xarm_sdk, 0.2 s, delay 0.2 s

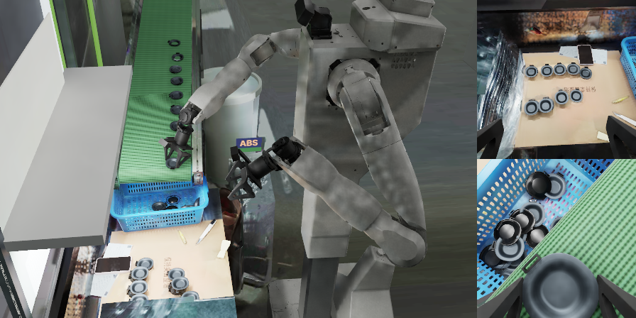R 602 -261 233, 39 22 -90, 67 -73 12, 63. L 383 241 474, 79 1 -61, 1 -100 -1, 89. Base. Head -6 61. Camera 434 1464 1418, -5 -82 -56, -100 6 0
right.set_servo_cartesian([602.1, -261.0, 232.9, 172.7, -25.4, 45.8])
right.set_gripper_position(596)
left.set_servo_cartesian([383.1, 240.9, 474.1, -179.3, -52.3, 0.2])
left.set_gripper_position(841)
base.move(0.0, 0.0, 0.0)
head.move(-5.7, 60.6)

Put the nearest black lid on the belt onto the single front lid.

right.set_servo_cartesian([597.0, -252.0, 242.7, 173.3, -25.1, 45.8])
right.set_gripper_position(540)
left.set_servo_cartesian([383.1, 241.0, 474.4, -179.4, -52.3, 0.2])
base.move(-0.2, 0.0, 0.0)
